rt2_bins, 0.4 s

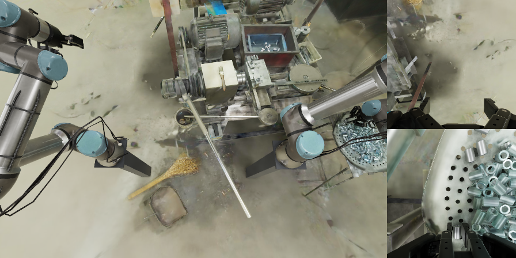R 244 -950 712, 10 9 -99, -98 -16 -11, 20. L 376 550 1204, 46 0 -89, 2 100 1, 88. Camera -237 12 1846, 34 2 -94, 1 -100 -2

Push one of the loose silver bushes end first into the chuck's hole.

0 129 127 126 128 128 128 199 128 128 128 128 128 128 0
